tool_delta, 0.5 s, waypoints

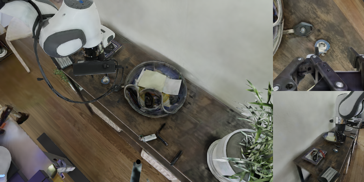R -153 633 400, -2 100 0, -99 -2 -11, 54. Camera 728, 0 89 45, 100 -1 0

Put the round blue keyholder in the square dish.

R483486535503500490501
